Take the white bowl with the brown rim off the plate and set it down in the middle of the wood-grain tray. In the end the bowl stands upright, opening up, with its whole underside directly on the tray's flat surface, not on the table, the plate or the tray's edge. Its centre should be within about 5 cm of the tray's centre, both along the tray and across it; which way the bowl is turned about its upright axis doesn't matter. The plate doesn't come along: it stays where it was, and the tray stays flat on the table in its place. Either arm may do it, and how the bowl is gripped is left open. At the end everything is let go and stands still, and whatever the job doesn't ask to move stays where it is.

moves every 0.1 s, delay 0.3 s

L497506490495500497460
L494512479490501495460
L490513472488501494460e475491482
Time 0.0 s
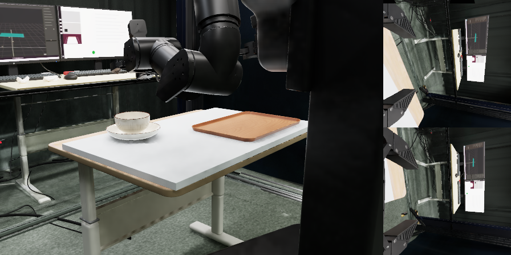C514 R543522645442526577580500560108e622519521 L453528562465528590593499536108e511517427

L488515470486501494466e470490483
L490510479490501497483
L491509480492501496492
L492516475488501494500
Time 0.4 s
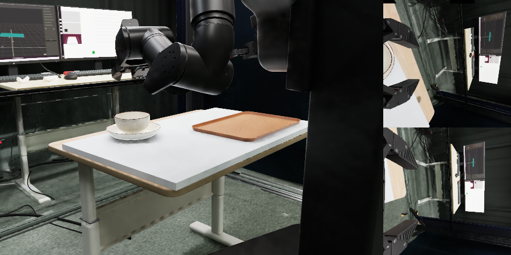C514 R543522645442526577580500560108e622519521 L450535552471547584594496535064e506516423

L490510481491500497500
L492508486493501497500e482496499
L494514484491501495500e480496500
L490514484491500496500
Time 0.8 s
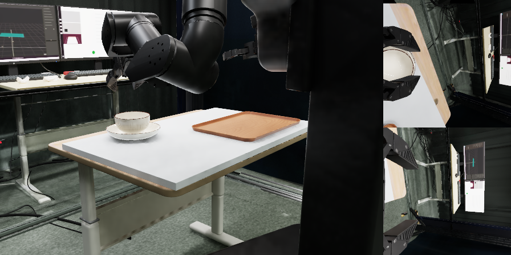C514 R543522645442526577580500560108e622519521 L447540544475559577594495535057e499514422

L493509490494500497500
L495508495496500498500
L497509497496500498500
L498509497496501498500
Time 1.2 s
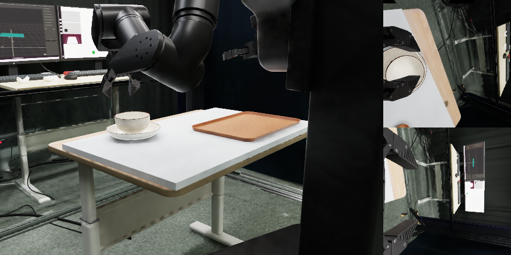C514 R543522645442526577580500560108e622519521 L445545538480569570594492534057e494513423

L498507498497501498500
L499507498497500498500
L499507499497500498500
L499507499497501499500e487495500
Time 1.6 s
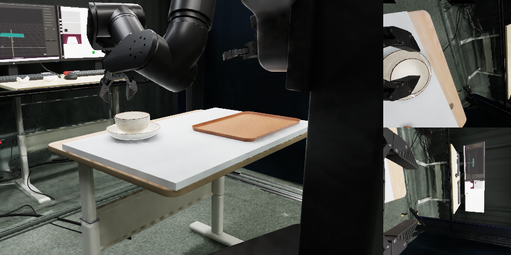C514 R543522645442526577580500560108e622519521 L444549537482573566594492534057e490513424

L499506499497501499500e487494497
L498504498
hold
hold
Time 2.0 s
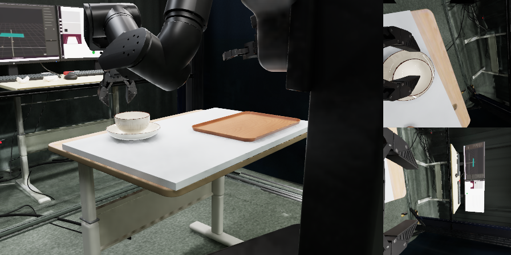C514 R543522645442526577580500560108e622519521 L444551537484576563594491534057e488512425

hold
L497512504
L495523508
L497519505
L499516504500500500485
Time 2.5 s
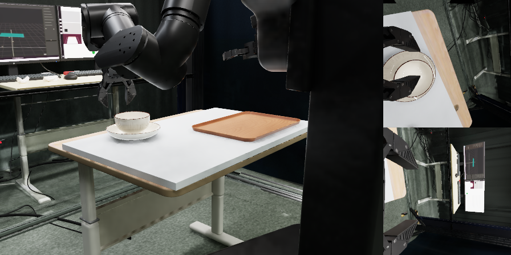C514 R543522645442526577580500560108e622519521 L442553537484576563594491534057e486512425

L497515505500500500485
L500516504500500499489
L498512504
L499510503
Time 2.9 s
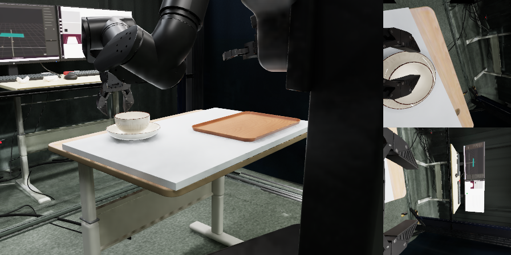C514 R543522645442526577580500560108e622519521 L441560539484576563594491534050e485512425

L499506502
L499505502500500500489
L499506502500500501489
L500507502500500500492
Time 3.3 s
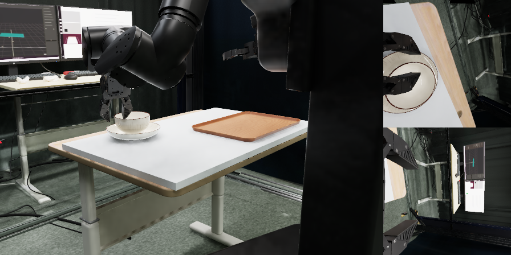C514 R543522645442526577580500560108e622519521 L441565540485576563593491534043e485512426

L500507502
L499505502
L500502501500500500467
L500500501500500501467
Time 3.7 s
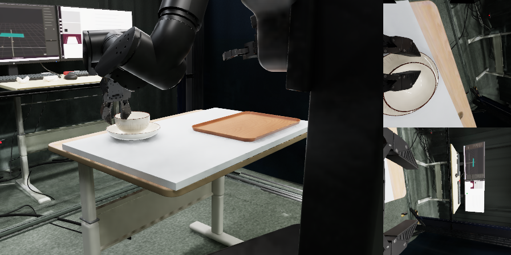C514 R543522645442526577580500560108e622519521 L441567541484576563593491535033e485512426

L499500501500500501477
L500500500500500500492
L500500500500500500492
L500500500500500500492
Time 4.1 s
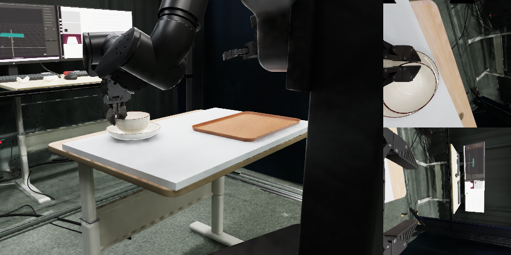C514 R543522645442526577580500560108e622519521 L441568541484576563593491535008e485512427

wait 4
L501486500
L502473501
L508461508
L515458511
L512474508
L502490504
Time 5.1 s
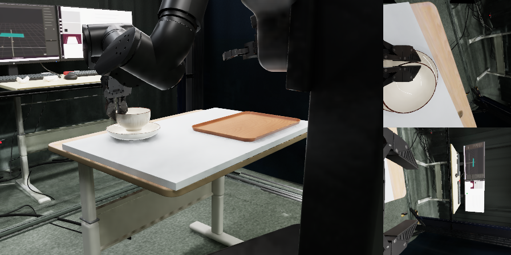C514 R543522645442526577580500560108e622519521 L442560541484577562593491535003e485513428

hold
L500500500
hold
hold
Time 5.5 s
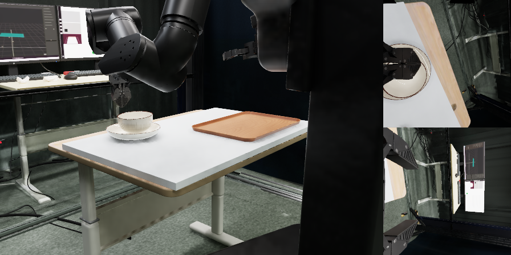C514 R543522645442526577580500560108e622519521 L445553543484576563593491534000e486514431

hold
L499499495500500499540
L498499490501500499540
L497501487501500499540
L497503487500500499531
L498507492500500498519
L498510496501500498510e494492489
L498517500e494493491
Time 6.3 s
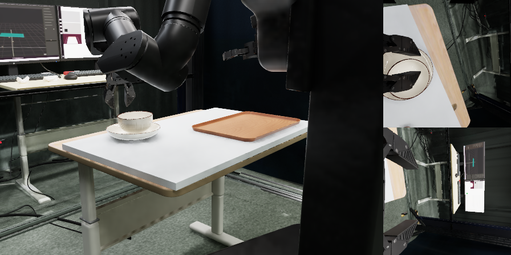C514 R543522645442526577580500560108e622519521 L444554539485576563593489535045e486513427

L498522502
L502516503
L501513503499501500485
L499512504500501500485
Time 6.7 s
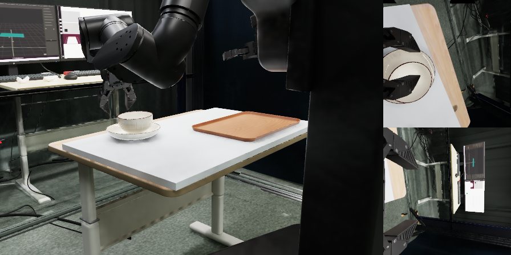C514 R543522645442526577580500560108e622519521 L443558539486575564593487535054e485511424

L499512503500500500488
L499510502500500500495
L500507503
L500504502
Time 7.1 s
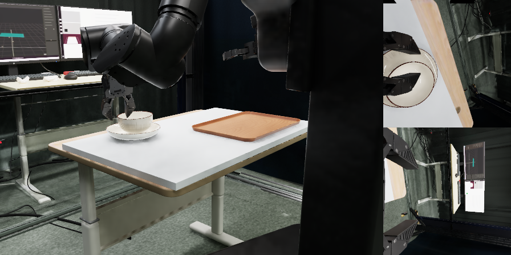C514 R543522645442526577580500560108e622519521 L443564540487576564593487534041e485511425

L500504502500500500492
L499506502500500500492
L500507502500500500493
L500505502
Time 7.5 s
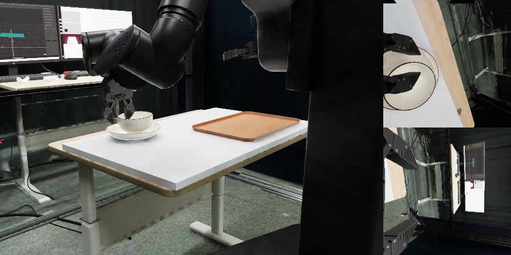C514 R543522645442526577580500560108e622519521 L443566541487576564593487534039e485512425

L500503501500500500467
L500501501500500500467
L500500501500500500477
L500500500500501500492
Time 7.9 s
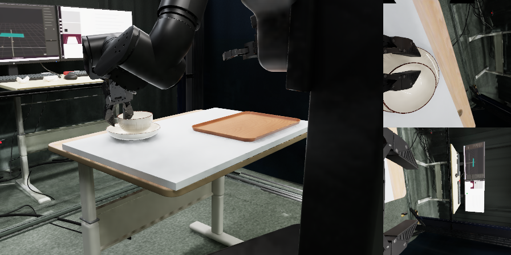C514 R543522645442526577580500560108e622519521 L443568542487576564593487535028e485512426

L500500500500501500492
L500500500500500500492
hold
hold
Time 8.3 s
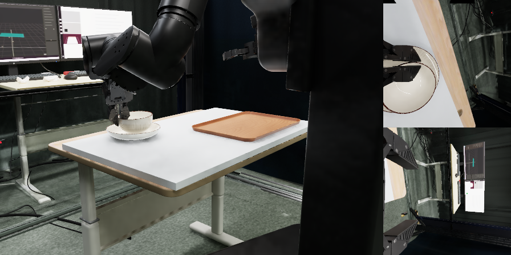C514 R543522645442526577580500560108e622519521 L443568542487576564593487534008e485512426

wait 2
L501487500499500501492
L502473501
L509460508501500503492
L515458511501500504492
L513473509
L502487506
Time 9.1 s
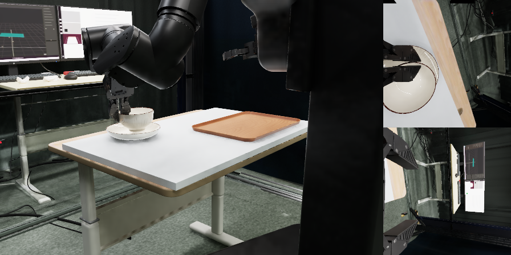C514 R543522645442526577580500560108e622519521 L444561541485577562593490535008e485512427

L498498501
L500498501
L500498501
L500498501
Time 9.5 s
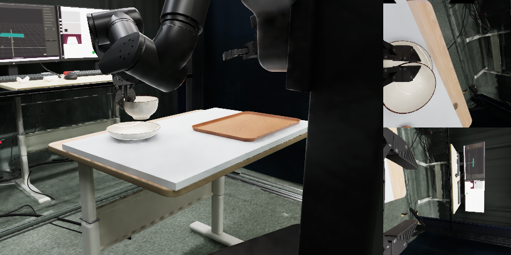C514 R543522645442526577580500560108e622519521 L448555543484577562593491535008e486514430

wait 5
L513499507500503500492
L526499514500507500492
L534499517500509500492
L533499516500508500492
L532498517500508500492
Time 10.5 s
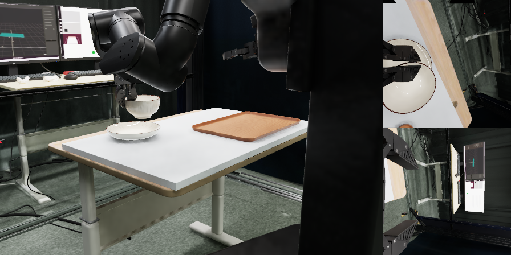C514 R543522645442526577580500560108e622519521 L453554546487576563595491531008e486514431

L532499517499508501492e488498510
L533499517499508501492e486497510
L532500516500509500492
L532499517500509500492
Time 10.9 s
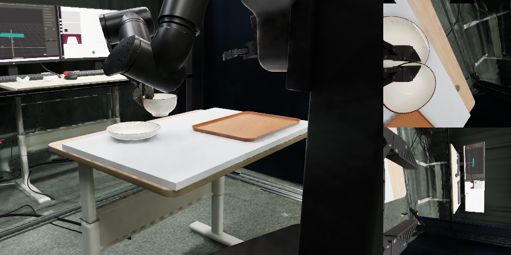C514 R543522645442526577580500560108e622519521 L465553552494576564597491521008e485515434

L532500517500508500492
L532500517500508501492
L533501516500508500492
L532500517500508500492e490499519
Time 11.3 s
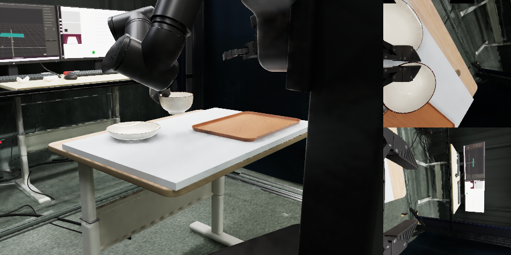C514 R543522645442526577580500560108e622519521 L478553559501576565599491509008e481515439

L532501517499508500492e489498521
L531501517499509501492
L532501516500509501492
L533501516500508500492
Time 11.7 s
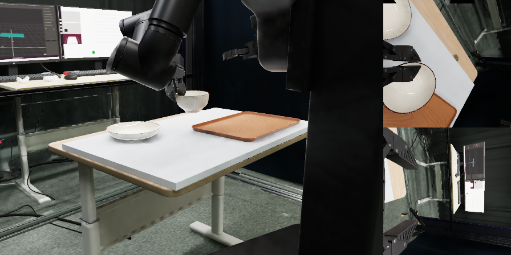C514 R543522645442526577580500560108e622519521 L493553567510576564599491496008e479515448

L533502517500508500492
L532502517500508501492e494496525
L532502517500508501492e493495526
L518502510500505501492
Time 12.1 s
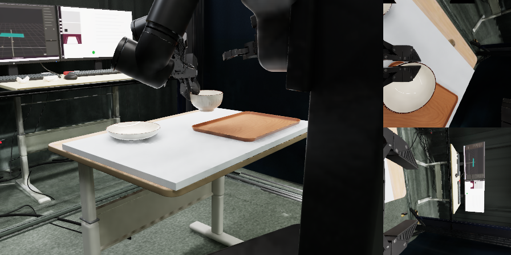C514 R543522645442526577580500560108e622519521 L505553573516576563599491486008e478515456

L518503510500505500492
L525504513499507500492
L533503516500508500492
L532505517500508501492
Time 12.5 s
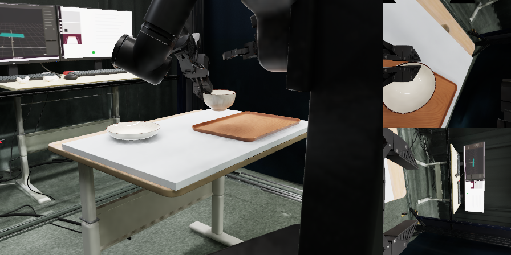C514 R543522645442526577580500560108e622519521 L516554578522576561597491476008e477514464

L532507516499508501492e500492528
L531507517500508500492e500491528
L529511516500508501492
L527514514500508501492
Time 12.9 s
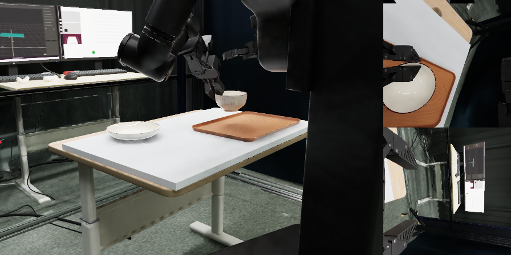C514 R543522645442526577580500560108e622519521 L529555584529576558594491466008e479513474

L524513512500507501492
L515510509499505501492
L511511506499504500492
L506513505500503501492
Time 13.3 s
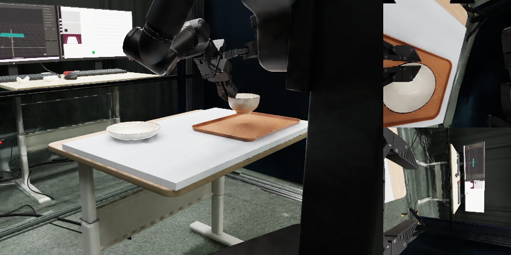C514 R543522645442526577580500560108e622519521 L542559590535576555589491455008e480511483

L504514502500503501492
L504511502
L502509502500502501492
L502506501e496495506
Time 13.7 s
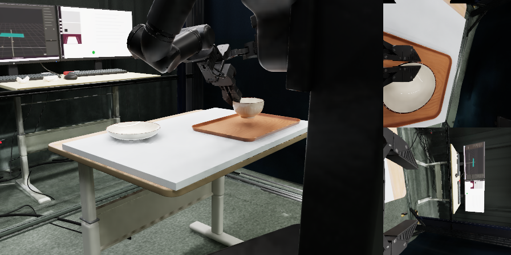C514 R543522645442526577580500560108e622519521 L547564593539576552586491450008e481509488

L500506502e496495504
L497508501
L496510500
L498508499
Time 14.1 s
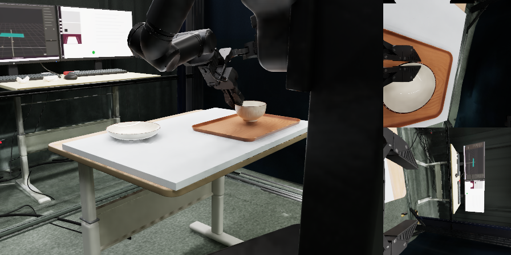C514 R543522645442526577580500560108e622519521 L548566593540576551585491448008e481508489

L498505499
L499503499
L498502500
L498502500
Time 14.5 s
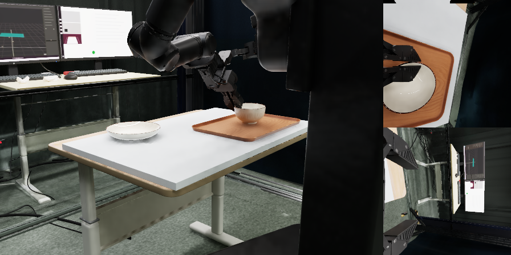C514 R543522645442526577580500560108e622519521 L548569594539576551585491448008e481508489

L498501500
L499501500
hold
L499500500500500500522
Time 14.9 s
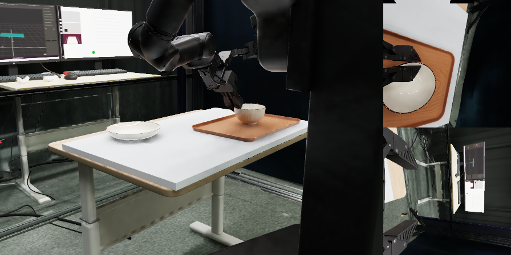C514 R543522645442526577580500560108e622519521 L548569594539576551585491448008e481508489

L499500500500500500522
L497489497500500500540
L495479494500500500538
L493465493500500500540
L492457491500500500540
L492456493501500500540
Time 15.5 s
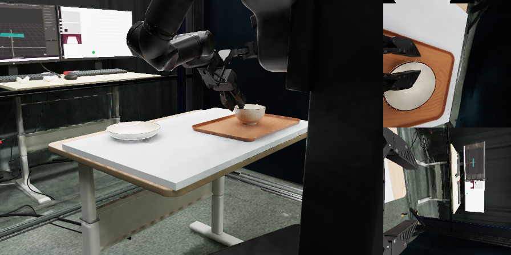C514 R543522645442526577580500560108e622519521 L547565592539576551585491448046e479508489

L492462493501500500537
L495479496501500500525
L497493500501499500513
L499501499499500501505
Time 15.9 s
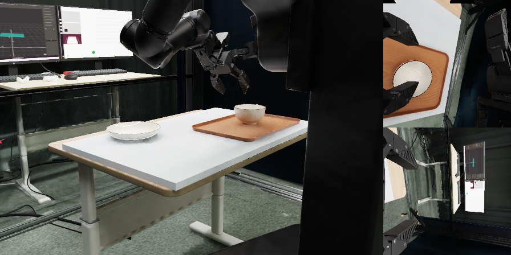C514 R543522645442526577580500560108e622519521 L544551589540577551585491448088e476506488

L500502498e496497502
Le496497501
L499502500
hold
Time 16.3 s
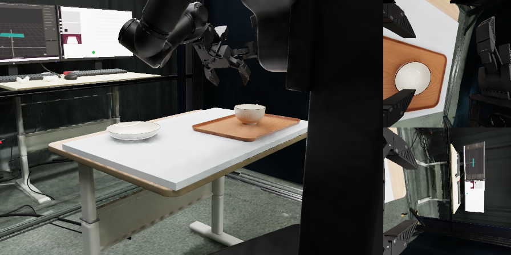C514 R543522645442526577580500560108e622519521 L544546588540576551585491448108e476506489

hold
hold
hold
hold
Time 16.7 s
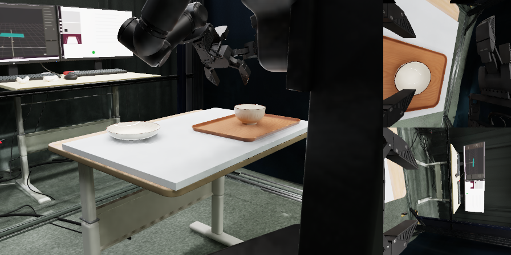C514 R543522645442526577580500560108e622519521 L543547588539577551585491448108e475505489

hold
hold
hold
hold
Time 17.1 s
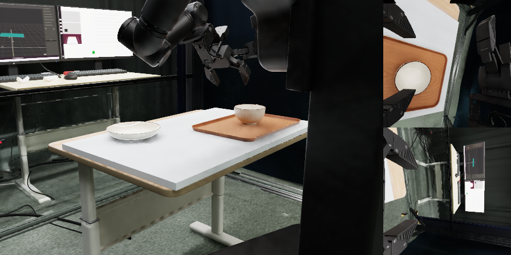C514 R543522645442526577580500560108e622519521 L543547588539577551585491448108e475505489

hold
hold
hold
hold
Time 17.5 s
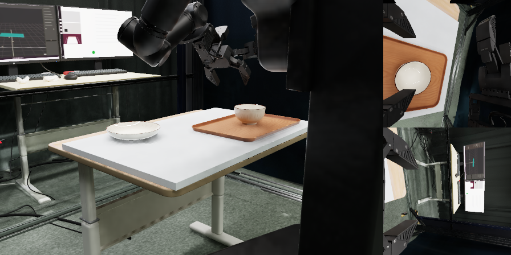C514 R543522645442526577580500560108e622519521 L543547588539577551585491448108e475505489

hold
hold
hold
hold
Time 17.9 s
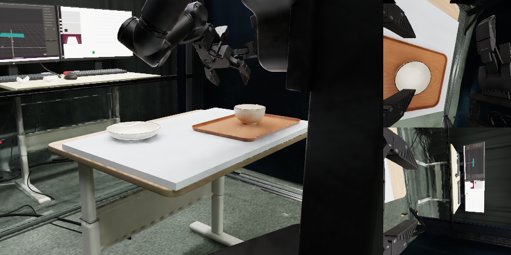C514 R543522645442526577580500560108e622519521 L543547588539577551585491448108e475505489

done
